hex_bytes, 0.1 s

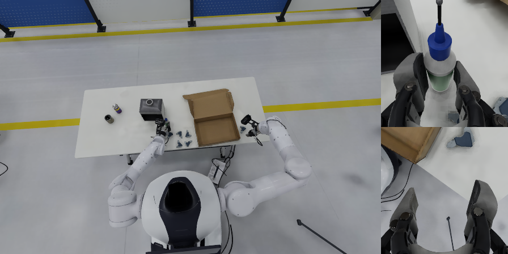R 411 1198 450, -19 96 20, 72 0 69, 71. L -188 1259 553, 19 33 92, 98 -2 -20, 36. Camera 1335, -1 93 38, 100 1 0

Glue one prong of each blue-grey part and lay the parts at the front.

80080080080080080067A800800800800800800CFE
